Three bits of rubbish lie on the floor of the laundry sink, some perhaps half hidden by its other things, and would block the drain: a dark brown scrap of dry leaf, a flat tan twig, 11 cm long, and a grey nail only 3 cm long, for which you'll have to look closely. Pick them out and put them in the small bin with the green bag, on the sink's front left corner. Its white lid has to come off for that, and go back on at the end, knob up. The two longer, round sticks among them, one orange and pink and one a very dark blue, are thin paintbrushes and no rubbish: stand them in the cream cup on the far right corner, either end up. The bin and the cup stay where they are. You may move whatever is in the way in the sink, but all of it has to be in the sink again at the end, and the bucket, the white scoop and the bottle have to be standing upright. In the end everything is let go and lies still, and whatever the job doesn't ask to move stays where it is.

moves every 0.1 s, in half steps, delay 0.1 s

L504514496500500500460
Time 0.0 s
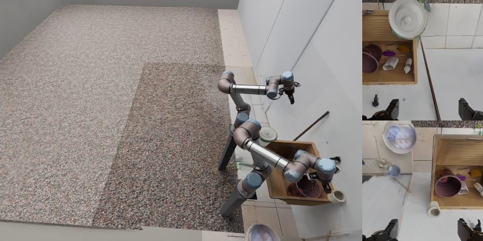C553 R734804353547588496507500600088 L747800536549587497508498600087

L510526492500500500460
L522562480500500500460
L533592467
L547632455500500500460
L557662445500500500463
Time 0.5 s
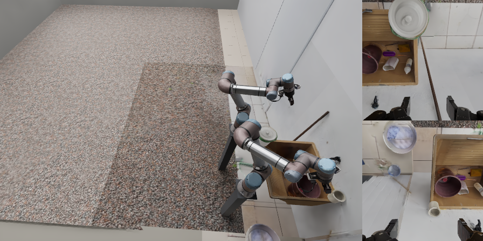C553 R734804353547588496507500600088 L750808534549587497508498600047

L565684437500500500473
L567696433500500500473
L569702431500500500484
L569706431
L569706431
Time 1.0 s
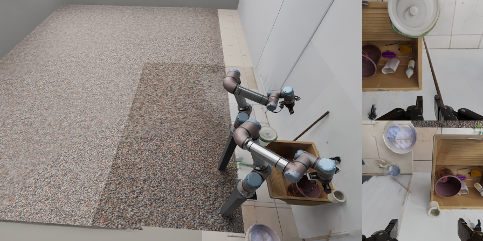C553 R734804353547588496507500600088 L761836524549587497508498600020

L569708431
L569708433
L569708433
L569708433496490502500
L569708433494482504500
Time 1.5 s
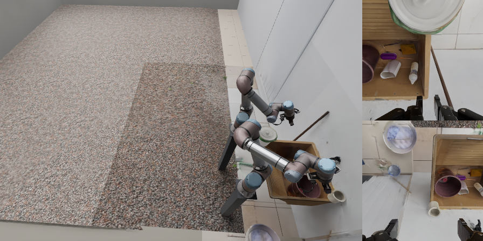C553 R734804353547588496507500600088 L773871512549587497507499600020

L569708435490466510500
L569708435486452514500
L569710437482438518500
L571710436480428518500
L571710436478422520500
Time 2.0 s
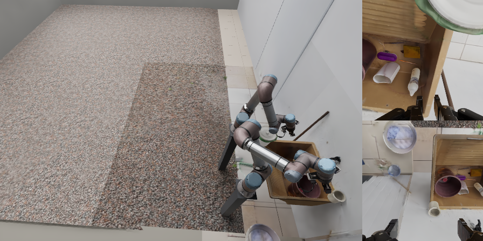C553 R734804353547588496507500600088 L782898503543590502486505599020

L571712436476420523500
L571712436476418523500
L571712434476416523500
L571712436476416523500
L571712436476416523500
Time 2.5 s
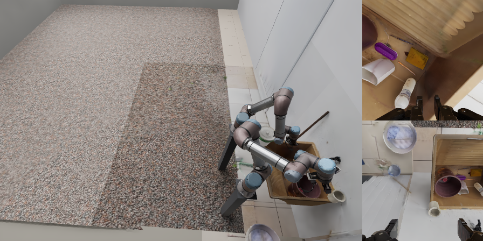C553 R734804353547588496507500600088 L793930494531595506445512583020

L571712438477416525500
L571712438475416525500
L571712438475416525500
L573712436476416523500
L579708438478424520500
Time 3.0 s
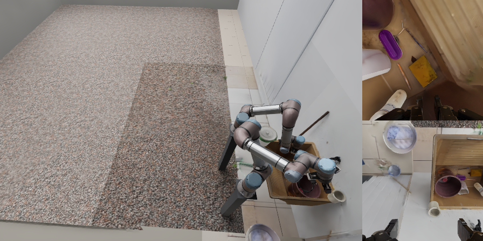C553 R734804353547588496507500600088 L804961484516599504414512550020

L585704440480432518500
L599698442486450514500
L609692446490462512500
L613682452494478508500
L611674456496486504500
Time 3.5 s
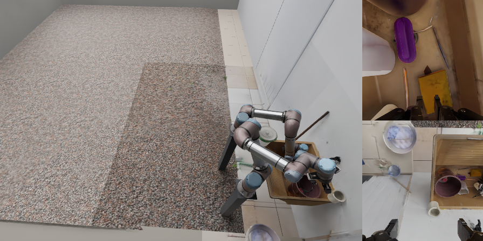C553 R734804353547588496507500600088 L819991475508600500403507523020

L593652466498492502500
L575634474
L550602485
L530578491
L516550496
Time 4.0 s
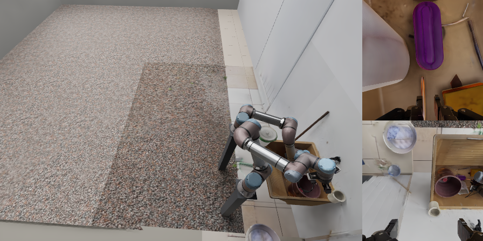C553 R734804353547588496507500600088 L831999470507600499402507519020

L508530498
L504518500
L500510502
L500506502
hold
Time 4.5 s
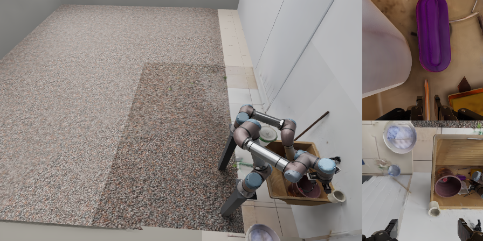C553 R734804353547588496507500600088 L832999470507600499402507519020

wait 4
L500500500
L500502500
L500504498
L500506498
L500508498
L502508498
L502508498
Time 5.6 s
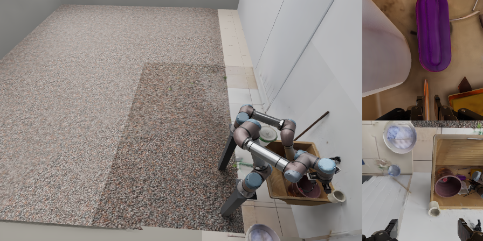C553 R734804353547588496507500600088 L832999470507600499402507519020

L502508498
L500508498
L500508498
L500508498
L500508498
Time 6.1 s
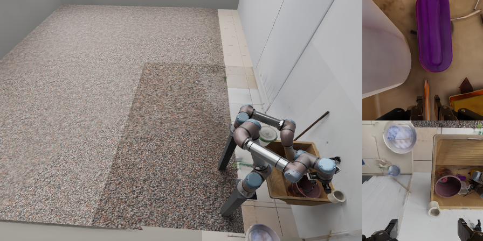C553 R734804353547588496507500600088 L832999470507600499402507519020

L500508498
L500508498
L502508498
L502508498
L502508498
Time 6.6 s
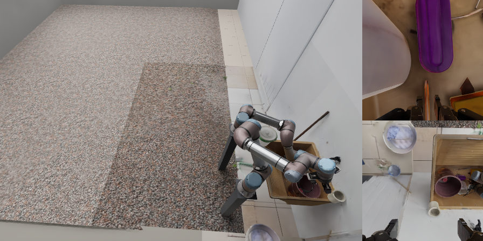C553 R734804353547588496507500600088 L832999470507600499402507519020

L500508498
L500508498
L500508498
L500508498
L500508498
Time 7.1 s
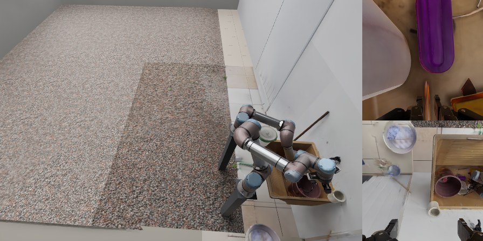C553 R734804353547588496507500600088 L832999470507600499402507519020

L502508498
L502508498
L502508498
L500510498
L500508498
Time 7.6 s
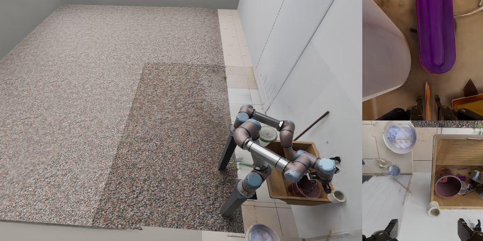C553 R734804353547588496507500600088 L832999470507600499402507519020

L500508498
L500508498
L502508498
L502508498
L502506498
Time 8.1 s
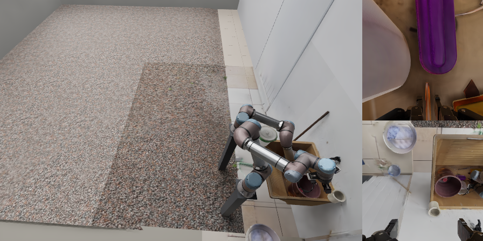C553 R734804353547588496507500600088 L832999470507600499402507519020

L500506498
L500506498
L500506500
L500506500
L500508498
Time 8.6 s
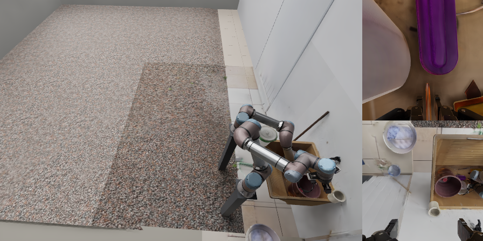C553 R734804353547588496507500600088 L832999470507600499402507519020

L500508498
L500508498
L500508498
L500506498
L500506500
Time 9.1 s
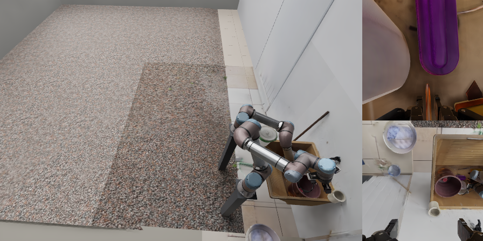C553 R734804353547588496507500600088 L832999470507600499402507519020

L500506500
L500508500
L500500500
hold
L498498500
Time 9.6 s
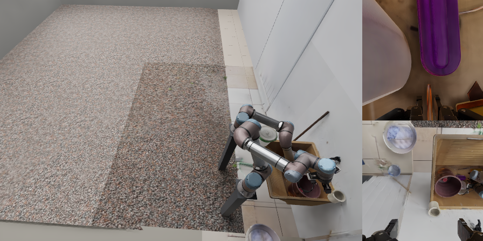C553 R734804353547588496507500600088 L833999469507600499402507519020

L498496500
L500494500
L502492500
L502490498
L504490498
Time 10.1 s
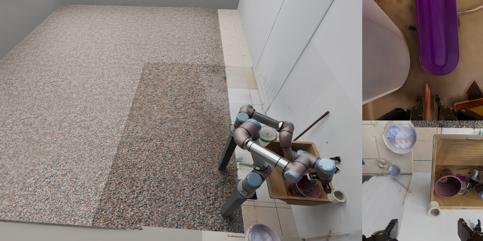C553 R734804353547588496507500600088 L832999470506600499402506519020

L506490498
L506490498
L504494498
L504498498
L502502498
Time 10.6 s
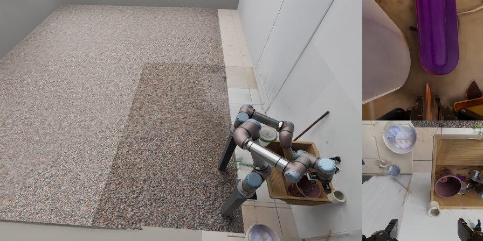C553 R734804353547588496507500600088 L833999470506600499402507519020

L502504498
L502504498
L500506498
L498506500
L496506500
L496506500
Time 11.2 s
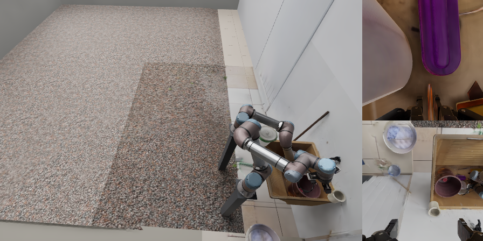C553 R734804353547588496507500600088 L833999469507600499402507519020

L498504500
hold
hold
hold
hold
L500498500498502498480
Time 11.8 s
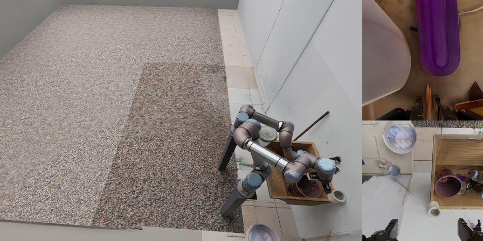C553 R734804353547588496507500600088 L833999469507600499402507519020

L500498500498502498480
L500498500498502498480
hold
L500500500500500500493
L500500500500500500495
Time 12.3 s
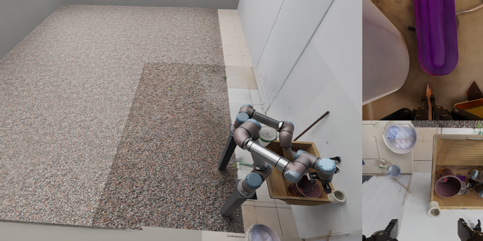C553 R734804353547588496507500600088 L832999469507600498402507520005

L500500500500500500495
L500500500500500500495
L500492500
L500484500
L496454504494494498495
L494426506488488496495
L492384506474476489495
L488352508464466485495
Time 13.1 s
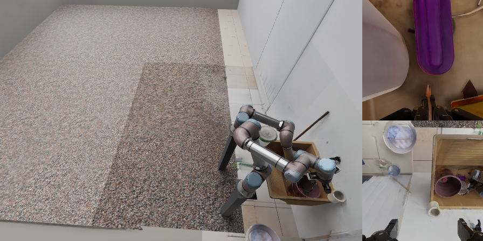C553 R734804353547588496507500600088 L831999470508600496402509517005

L488326488456462483495
L489308472454458481495
L497302438458464483495
L502300412464468487495
L508302390472474489495
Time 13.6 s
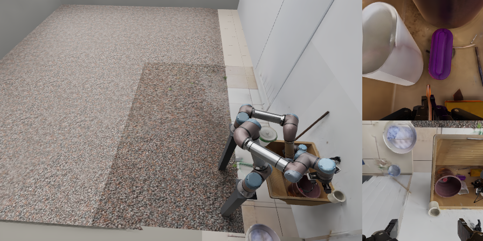C553 R734804353547588496507500600088 L830992466520595477402519495005

L509302372476478491495
L511304364478482490495
L513306360480482492495
L513306358480484492495
L513306358480482492495
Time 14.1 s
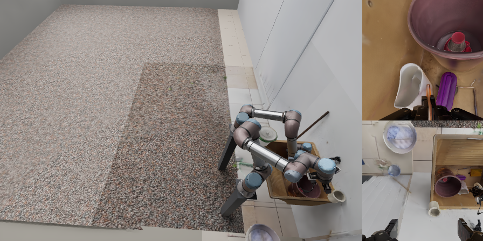C553 R734804353547588496507500600088 L832960444528590467404523481005

L513306358480482492495
L513306358482482492495
L513308358480482492495
L513308358480482492495
L521316350474476489495
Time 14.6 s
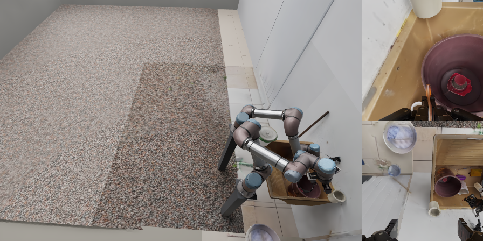C553 R734804353547588496507500600088 L834935425534586462407524471005

L527324343466470487495
L536344329454460481495
L546358317442450477495
L554374305429440471495
L560390299421432470495
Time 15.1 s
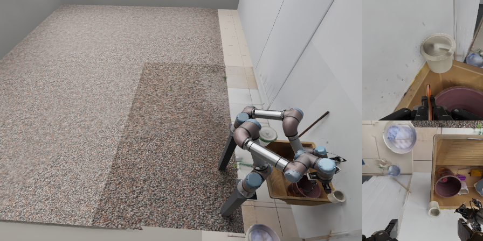C553 R734804353547588496507500600088 L839911400550573453417524449005

L564404301419430470495
L568412305417430470495
L566430331429440473495
L565446355440450477495
L556466395458466485495
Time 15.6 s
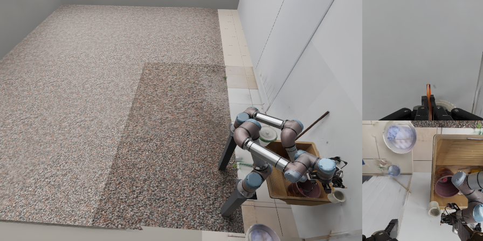C553 R734804353547588496507500600088 L850898371576543452444508418005

L546482427474478491495
L531494455484488496495
L519500476492494498495
L510502488
L506502494
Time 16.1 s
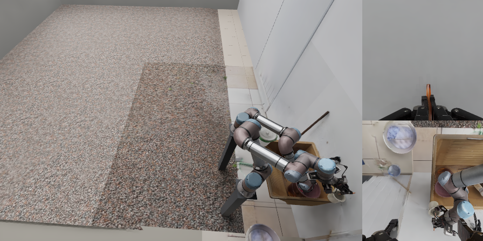C553 R734804353547588496507500600088 L855895363582534455452500413005

L502502496
hold
hold
hold
hold
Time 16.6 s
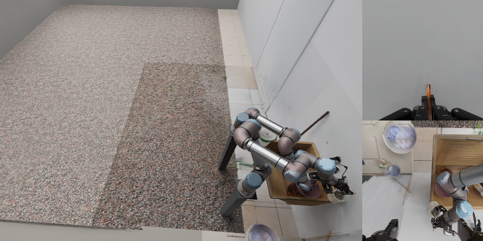C553 R734804353547588496507500600088 L856895362582534455452500412005

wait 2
L500518502
L500536502
L500578500
L500612500
L498628500
L498634500
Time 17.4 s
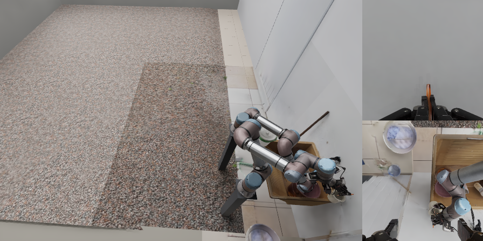C553 R734804353547588496507500600088 L855906362582534455452500412005

L498610500
L498586500
L500556500
L500532500
L500516500
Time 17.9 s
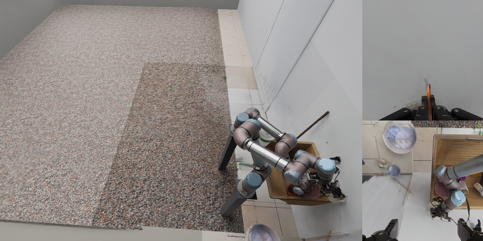C553 R734804353547588496507500600088 L855920362582534455452500412005

L500506500
hold
hold
hold
hold
L500500502500500500515
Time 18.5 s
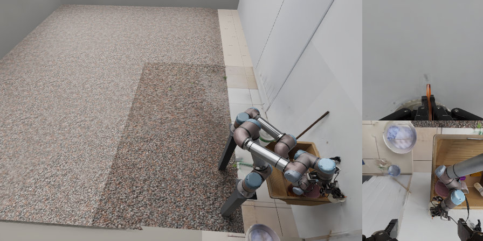C553 R734804353547588496507500600088 L855920362582534455452500412005

L500500502500500500515
L500500500500500500515
L500502500502500500515
L500500500500500500505
hold
